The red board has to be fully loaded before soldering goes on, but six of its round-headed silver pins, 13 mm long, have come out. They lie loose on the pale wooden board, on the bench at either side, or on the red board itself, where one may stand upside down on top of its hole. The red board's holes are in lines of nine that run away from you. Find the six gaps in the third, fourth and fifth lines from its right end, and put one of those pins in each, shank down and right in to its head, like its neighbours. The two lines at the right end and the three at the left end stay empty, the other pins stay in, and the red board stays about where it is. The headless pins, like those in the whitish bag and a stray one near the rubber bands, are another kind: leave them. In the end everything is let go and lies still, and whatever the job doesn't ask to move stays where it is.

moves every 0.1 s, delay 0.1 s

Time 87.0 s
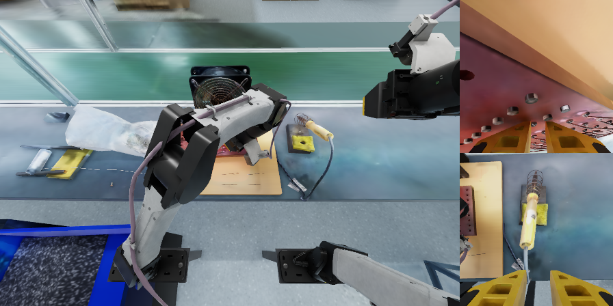C561 R573562309502586551600500497016 L501625330457588520434485426009

L472447518513479479509
L458443521515471476509
L440453520514463474500
L430466517513459473500
L426478509512457473500
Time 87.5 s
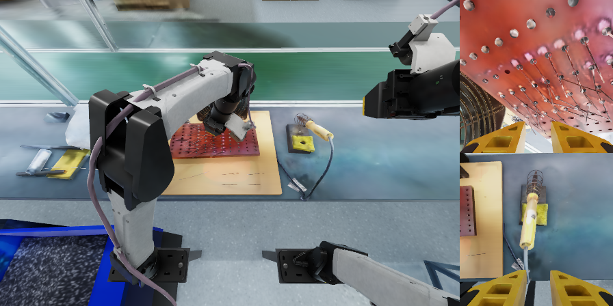C561 R573562309502586551600500497016 L484612339474594521462510408018

L426483503512456473500
L428485495514456473500
L429486491515456473500
L431488483516456473500
L432490479517456472500
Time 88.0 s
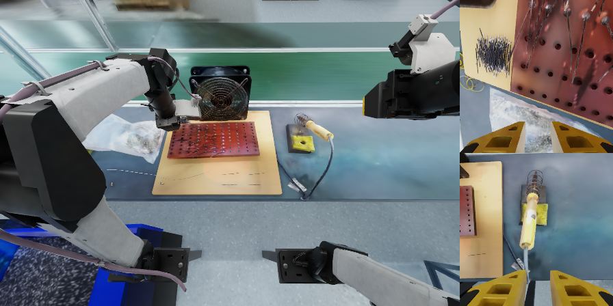C561 R573562309502586551600500497016 L445612342493595529535530411018

L435492471519457473500
L437493466520457473500
L443495458521458473500
L447497454523459474500
L454502447524460474500
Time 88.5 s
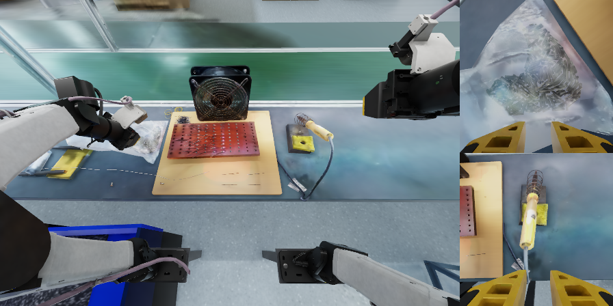C561 R573562309502586551600500497016 L413614328496585553586529459018

L459506443525460475500
L470519440523463477500
L479529440522466479500
L493532451517475484500
L502529463513482488500
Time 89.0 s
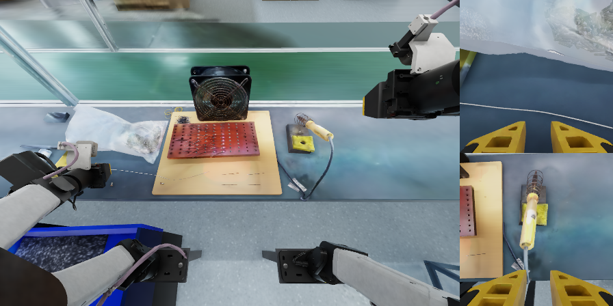C561 R573562309502586551600500497016 L395626303480568570598511517018

L507519480509491493500
L508514489506495496500
L507509496503498497500
L507507497501498497500
L504502498
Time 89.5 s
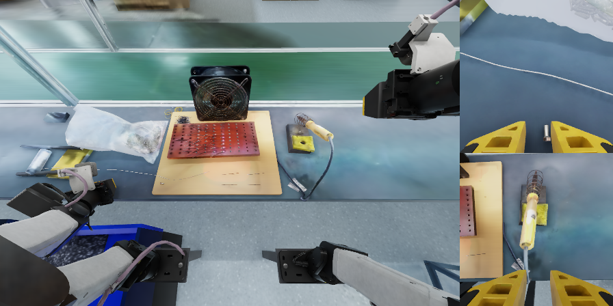C561 R573562309502586551600500497016 L396632298478564573597505525018

L503500498
L503500498
L503500498
L502499499
L500497500
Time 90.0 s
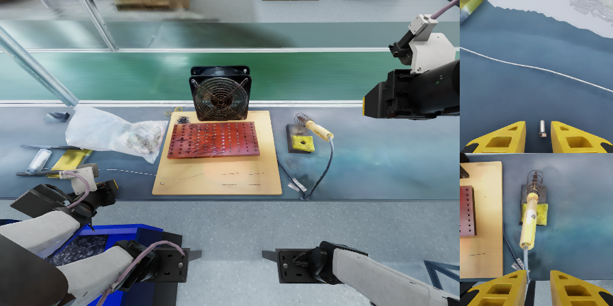C561 R573562309502586551600500497016 L397633297478565573596503526018

L499496501
L499496501
L500498501
hold
hold
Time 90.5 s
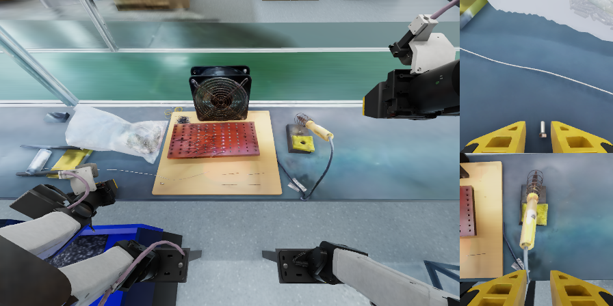C561 R573562309502586551600500497016 L397632297477564574596503527018

hold
L501506499499501499500
L502512498498501497500
L503514499497501496500
L504514499497501496500
L503510499498501497500
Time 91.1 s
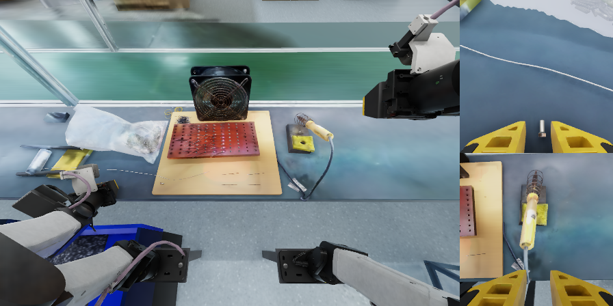C561 R573562309502586551600500497016 L397634297478565573596502527018

L503509499498501497500
L504509499498501497500
L504508499498501497500
L503508499
L503507499
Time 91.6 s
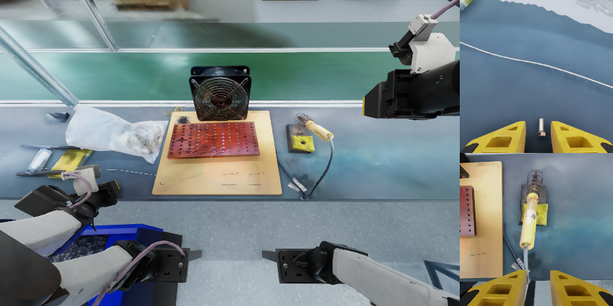C561 R573562309502586551600500497016 L397635297479565573596501527018

L503507499
L503506499
L503506499
L503505500
L502503500
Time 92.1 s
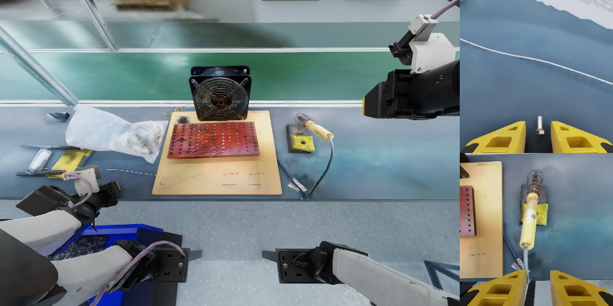C561 R573562309502586551600500497016 L397636297480566572596500527018

hold
hold
hold
L501500500500501500482
L501500500500501500482
hold
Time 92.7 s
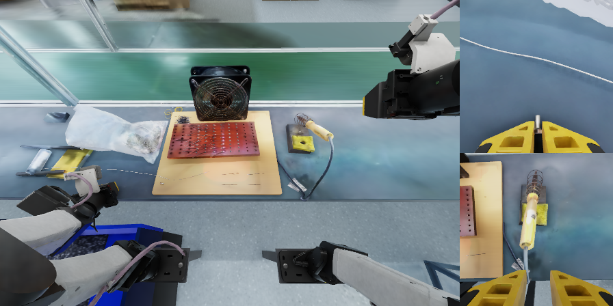C561 R573562309502586551600500497016 L398637297481566572596500526004

hold
hold
hold
hold
hold
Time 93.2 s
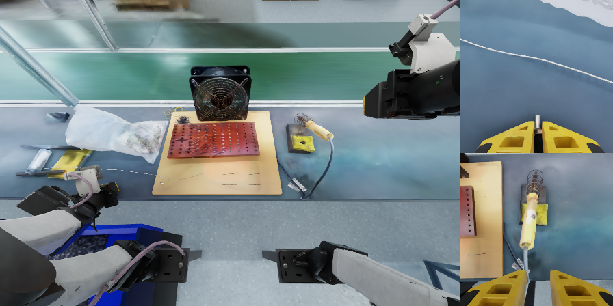C561 R573562309502586551600500497016 L398637297481566572597500526004

hold
L496489503503500504497
L492479506505500508497
L481457516507501516497
L472439525509503523497
L473426542504510528497
L479420555498515530497
L501433565489523531497
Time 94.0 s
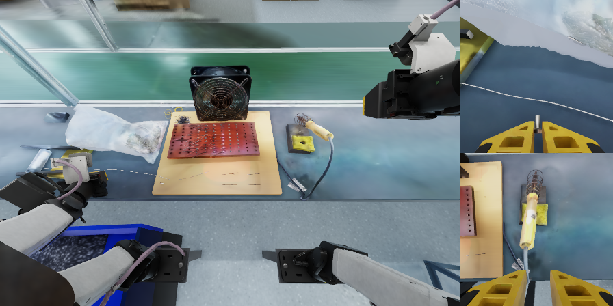C561 R573562309502586551600500497016 L394620308478560577597517514004

L517446569483528531497
L533465567479532531497
L538477565478533532497
L545481559481534534497
L549482557483535534497
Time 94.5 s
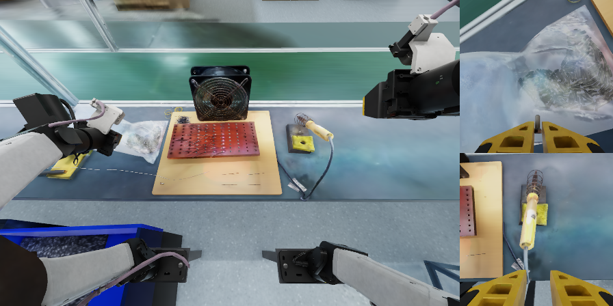C561 R573562309502586551600500497016 L413608335495578563581540457004

L555483549485536534497
L558485546487537534497
L563487538488538534497
L566489534490539534497
L569490526492539534497
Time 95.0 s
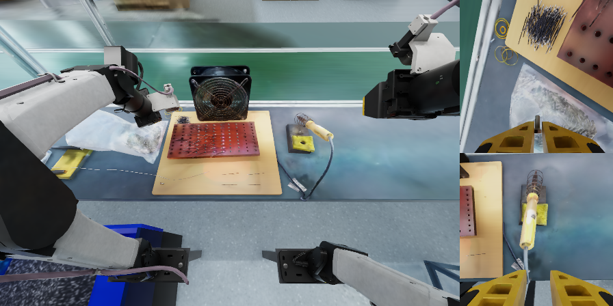C561 R573562309502586551600500497016 L445607349495590542525542413004

L570491521493539533497
L571493513494539533497
L571495509495540532497
L566504498494538531497
L561512491492536530497
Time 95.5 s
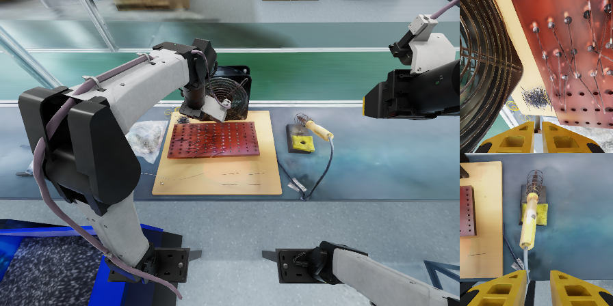C561 R573562309502586551600500497016 L479609350483593532458523412004

L546518489493528525497
L534520492495522520497
L517517499499513513497
L507514504502507509497
L500509507504503506497
